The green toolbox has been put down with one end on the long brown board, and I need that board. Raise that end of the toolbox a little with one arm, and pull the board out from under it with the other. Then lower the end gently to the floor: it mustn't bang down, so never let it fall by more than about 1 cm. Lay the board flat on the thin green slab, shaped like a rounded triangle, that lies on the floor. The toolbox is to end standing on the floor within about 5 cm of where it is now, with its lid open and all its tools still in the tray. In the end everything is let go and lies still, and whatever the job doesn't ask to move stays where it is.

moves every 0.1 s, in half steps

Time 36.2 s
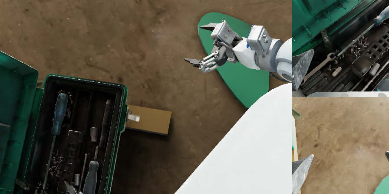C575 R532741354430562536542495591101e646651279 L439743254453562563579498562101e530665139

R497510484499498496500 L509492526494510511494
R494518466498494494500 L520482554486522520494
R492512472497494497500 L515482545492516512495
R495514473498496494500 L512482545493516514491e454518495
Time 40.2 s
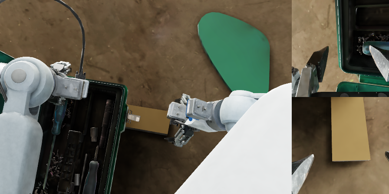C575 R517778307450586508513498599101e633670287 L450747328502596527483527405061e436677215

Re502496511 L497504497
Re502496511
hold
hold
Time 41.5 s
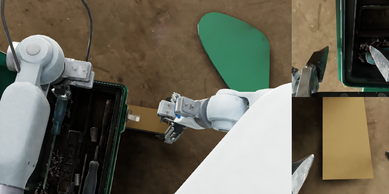C575 R511788310450586509513497599101e626678289 L451756331499599513485513402061e435671230

R490518501e488508513 L504522502e488482510
R493516501e489506515 L501518502e482476510
R494514502 L493514501
R494512502 L496514498
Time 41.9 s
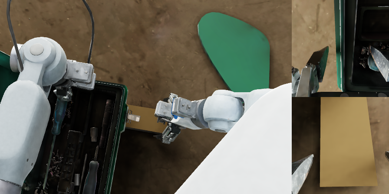C575 R509791311450586508513497599101e623680291 L451760331499599513485513402061e434668231

R492510499 L501514502
R493512501 L503514503e494488508
R493510501 L504512502e492484509
R497506500500500500460 L498506501500502503460
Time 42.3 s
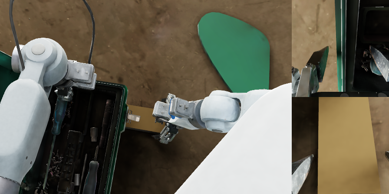C575 R508793311450586509513497599101e622681291 L452761332499599513485513402061e433667233

R499502498500500500460 L499504498501502502460
R499500498500500500460 L502504499500500500460
R500500503500502500460 L503502497500502500468
R501500504500502500460 L502502496500502500476
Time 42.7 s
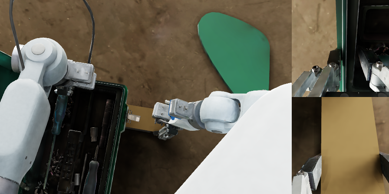C575 R507793310450586508512498599070e622681291 L451761332499599514485513402025e433666233

R500500506501502502460e501498510 L502502496500500500476
R500498506501502502460e501498510 L502502496498500501476
R501500504 L502502496
R501500504 L502502496
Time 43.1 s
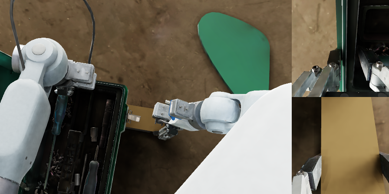C575 R507793310450586508513498599070e622681291 L451761332498599514485513402025e433666232

R501500504 L502502496
R501500504 L502502496
R501500504 L502502496
L502502496
L500502497
L500502497
L502498496502500499490
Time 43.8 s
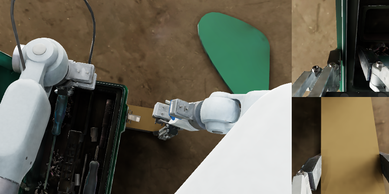C575 R507793310450586508513498599070e622681291 L451761332498599514484513402025e433666232

L500494494
L499488493504500499490
L498482491
L495480491504498499490e478482484
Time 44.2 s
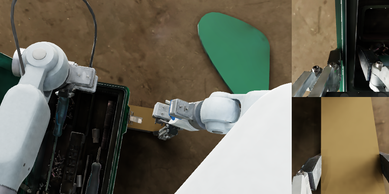C575 R507793310450586508513498599070e622681292 L453759331499599516484516403024e431666229

L491480492e477478483
L491480492503500500490
L495480494504500499490
L497486497
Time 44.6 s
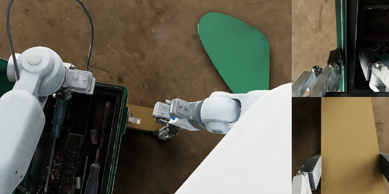C575 R508793310450586509513498599070e622681292 L452756329499598519484518403024e428664227

L499492498
L497494500
L497494500
L497494500
L497494500
L497494500
L497494500
R514490498 L497494500
R530482495 L497494500
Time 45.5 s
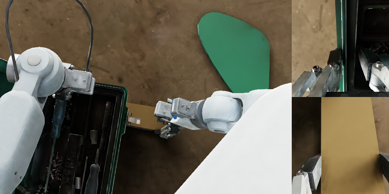C575 R510792312450586510514496599070e624679292 L451756329499598519484519403024e428664226

R551486488 L497494500
R560492480496502501490 L497494500
R568498484497508500490 L497494500
R569496488497510500490 L497494500
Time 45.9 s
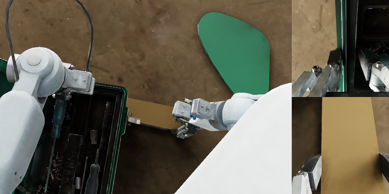C575 R523791311451586512518496598070e631672291 L451756329499598519484519403024e428664226

R555496490497508500490 L497494500
R554496498498510501490 L497494500
R558496503497516503490 L497494500
R559498504497516500490 L497494500
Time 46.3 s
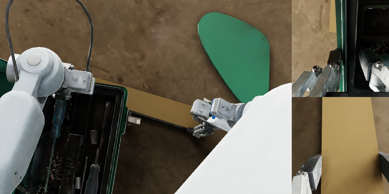C575 R536791313452586516527497596070e637666288 L451756329499598519484519403024e428664226

R548498506498514501490 L497494500
R535498507498514501490 L497494500
R531498508498512501490 L497494500
R522498504497510503490 L497494500
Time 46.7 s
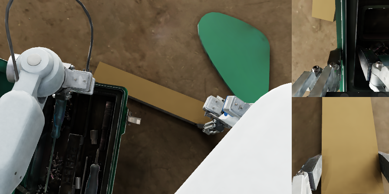C575 R544791316454586521535497593070e640662285 L451756329499598519484519403024e428664226

R517498501498508501490 L497494500
R509498498498506501490 L497494500
R505500496498506501490 L497494500
R506504498498506501490 L497494500
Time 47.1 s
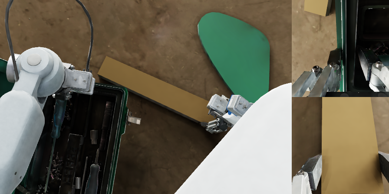C575 R547791317455586523539496592070e640661284 L451756329499598519484519403024e428664226

R507504499497506503490 L497494500
R508504501498506501490 L497494500
R507506499 L497494500
R502502496 L497494500
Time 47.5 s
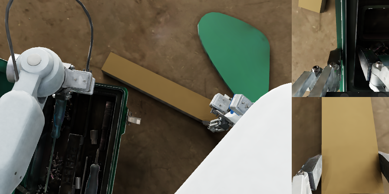C575 R548792318455586524542496591070e640661283 L451756329499598519484519403024e428664226

R500502494 L497494500
R500502494 L497494500
R500500494 L497494500
R500500494 L497494500
R500502494 L497494500
R499500496 L497494500
R499500496 L497494500
R499500496498502501532 L498502501497500500490
R499500496498502501532 L498510504
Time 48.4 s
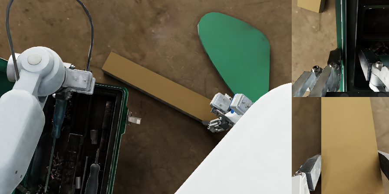C575 R548792318455586524543497590082e640662282 L452757330499598518484518403024e429664228

R484498506497500497527 L499516508494500500490
R469494516496498495510 L498522510493498501490
R442486531499498498500 L497524508491498502490
R435488535497498497500 L497524508491498502490e510492536
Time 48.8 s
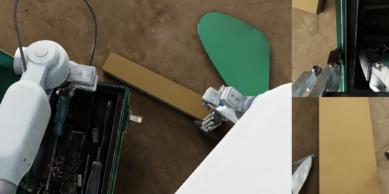C575 R542792322459588522542497590101e638665285 L452762331498599514484513402025e432665233

R429490534497500497500 L495522507493500501490e509490535
R427492534499500498500 L494522505493500501490
R452494518 L495514504
R456498519499498498500 L497514503494498500490
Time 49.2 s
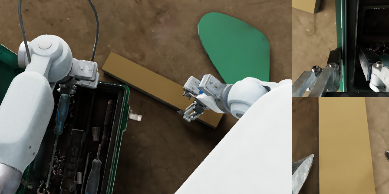C575 R531791328461589521542497591101e632672288 L452766333498599510484509402025e434664238

R450504519 L498516501494500500490
R454496521 L497510500
R466500513e481514530 L499510498496500501490
R467506510e478516535 L500512500e503490516
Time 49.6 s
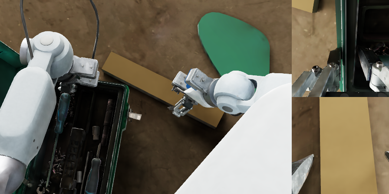C575 R524791331461590520543498590101e627676291 L452768334497600508484507402025e436664241

R465502517 L500510497e502490514
R472506511499498498500 L497506497497498500490
R478508505 L497504497
R478504505 L497504497497500500490
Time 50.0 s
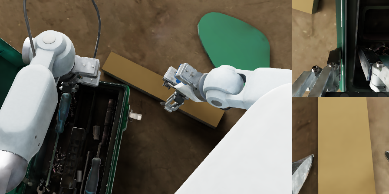C575 R518791335461590520542497591101e623679295 L452770334497600507484507402025e436663243

R484504503e489502528 L497504497
R490502501e493496532 L497504497
R491502505 L497502497497498500490
R489504502 L497502497
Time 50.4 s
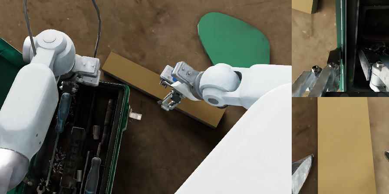C575 R516792336461590520542497591101e621680300 L452770334497600506484506401025e437663244

R486506502 L499504496
R487506500e490500525 L499504496
R493504498499500498460e494498524 L497504497e498492507
R498500501500498500460 L497504497e498492507
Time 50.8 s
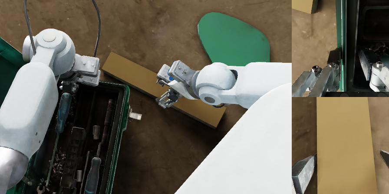C575 R514793337461590520542498591081e619680302 L452770334497600506484505401025e437662244

R499500496500498500460 L497504497
R501500502502500499460 L497504497
R502500506502500499460 L497504497
R504500505502500499460 L497504497
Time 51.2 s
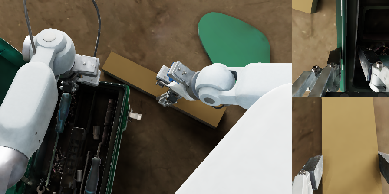C575 R513793336461590519542498591068e619680302 L452770334497600506484505401025e436662245

R504500505502500499460 L497504497
R504500505 L497504497
R503500503 L497504497
R503500503 L497504497
L497504497
L497504497
L497504497
L497504497
L497504497
R512478511500504500490 L497504497497500500533
R523458520500510500490 L497504497497500500533
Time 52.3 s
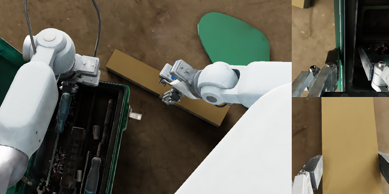C575 R518791339464591521544496590068e621678303 L452771334497600505484504401037e437662245

R528450526498516504490 L499502498500500500528
R522450523498518507490e533464508 L500498500500500500511
R527462522500516506490e528466518
R531470524501518504490 L503484503
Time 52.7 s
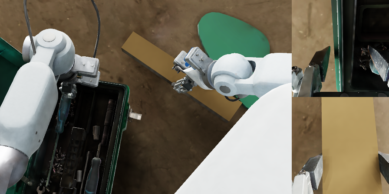C575 R528785345467591526556496583068e628671304 L452771333497600504484503401057e436662245

R537474521500522506490 L501470502
R538478523500522506490 L501464504
R541482526500520506490e522470504 L502462506504500499500
R542484527500522506490e523468509 L507460505
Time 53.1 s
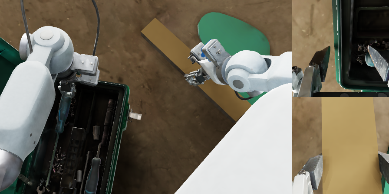C575 R539782351472591531569497573068e633666301 L452765333497600504484504401057e434660243

R545486527500520503490 L507462505
R542488522498520504490 L512460508507500499500
R545490525500520506490 L515460505507500499500e477474488
R546492526501520504490 L515460505507502499500e478472493
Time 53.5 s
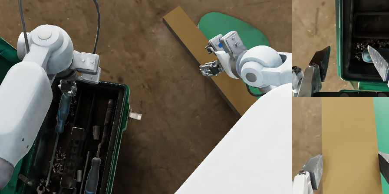C575 R552781356476591535579497561068e637662300 L454758333498600507485507401057e430657241

R549498524500518503490 L521462509510502499500
R550500521500518503490 L528466505511502498500
R545502519501516504490 L532468507511502498500
R523500512501510504490 L519476507507502499500
